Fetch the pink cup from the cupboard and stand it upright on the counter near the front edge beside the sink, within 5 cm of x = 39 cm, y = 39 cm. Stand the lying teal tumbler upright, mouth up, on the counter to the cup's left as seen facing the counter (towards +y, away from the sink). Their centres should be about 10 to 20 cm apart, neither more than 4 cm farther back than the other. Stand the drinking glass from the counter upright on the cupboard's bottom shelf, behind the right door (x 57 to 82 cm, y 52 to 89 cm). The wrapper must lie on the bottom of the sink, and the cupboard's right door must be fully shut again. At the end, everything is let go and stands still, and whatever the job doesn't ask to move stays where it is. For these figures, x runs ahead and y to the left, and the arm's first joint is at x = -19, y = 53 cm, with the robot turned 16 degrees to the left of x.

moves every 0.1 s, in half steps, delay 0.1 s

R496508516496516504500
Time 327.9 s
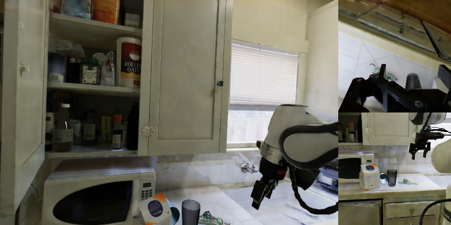C501 R579579393492597524422509438088e638492273

R495518532491530507500
R491526547487544511500
R487528563485550512500
R484528571485554512500
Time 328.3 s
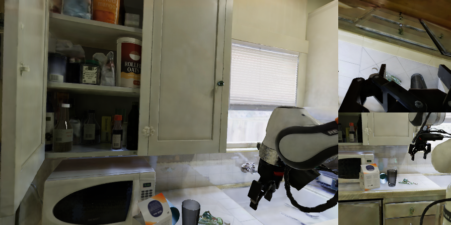C501 R579581395492597522415504448088e636490276

R482530574483556512500
R482530572483556512500
R480528572485556512500
R480528572485556510500
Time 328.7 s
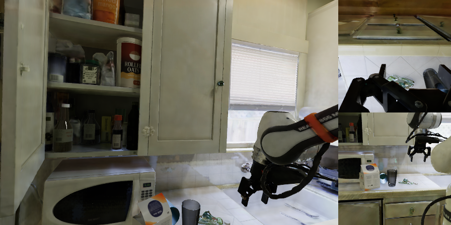C501 R578586402491598516404495472088e629485287

R480528572485556510500
R480528572485556512500
R480528572485556512500
R480528572485556512500
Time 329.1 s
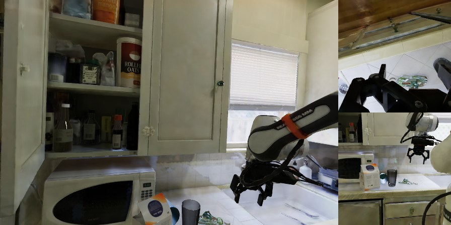C501 R576590410489599510401489499088e622483299

R480528572485556512500
R480528572485556512500
R482528572485556512500
R482528572485556512500
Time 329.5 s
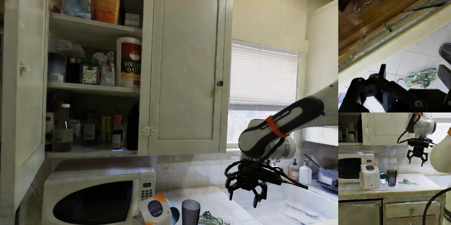C501 R574595418486599506405485527088e617482310

R482528570485556512500
R484528571485556512500
R484528571485556512500
R486528571485556512500
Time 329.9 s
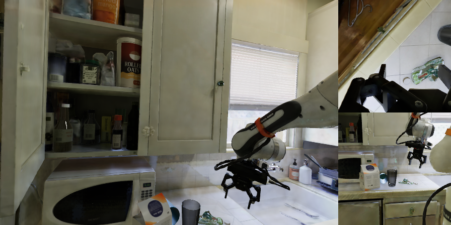C501 R572599426481598502416483552088e613484321

R486528571485556512500
R486528571484556514500
R486528571484556514500
R486528571484556514500
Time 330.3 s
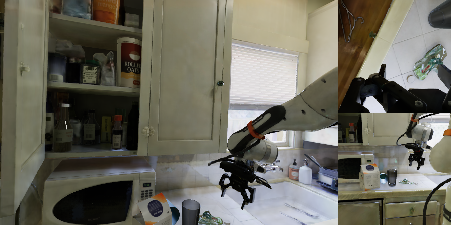C501 R571604434476597500434483573088e610487330

R486526571485556512500
R484526571485556512500
R484526571485556512500
R484526573485558512500
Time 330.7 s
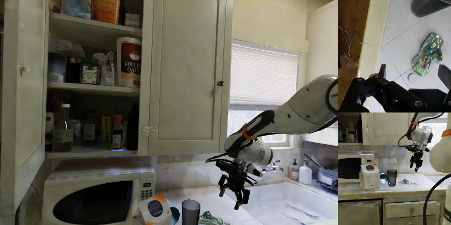C501 R569608442470595500457486589088e608490338

R486528573485558512500
R488526569485554512500
R489522563487548513500
R492518557489542511500
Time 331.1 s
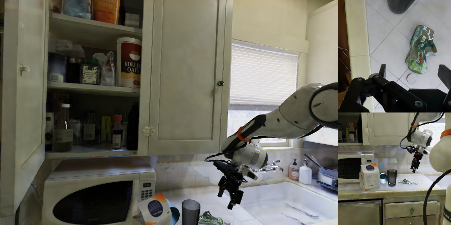C501 R567612450465594501482492598088e606494345

R493510544493530507500
R494506538493526505500
R492504533495524506500
R492502533495524506500
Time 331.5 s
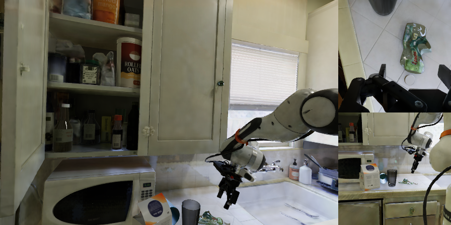C501 R566615454463593502496496600088e605497350

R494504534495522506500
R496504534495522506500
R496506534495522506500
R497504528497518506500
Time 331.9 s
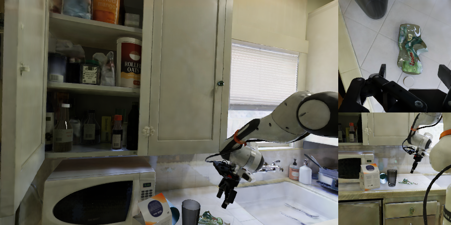C501 R565616457461592502504499600088e604498352

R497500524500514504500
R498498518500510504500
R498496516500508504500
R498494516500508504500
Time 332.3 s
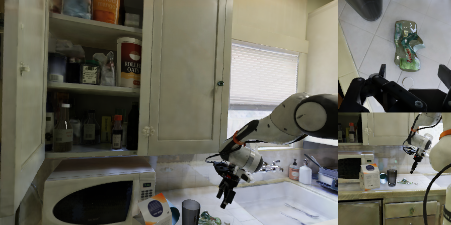C501 R565617458461592503508500600088e604499353

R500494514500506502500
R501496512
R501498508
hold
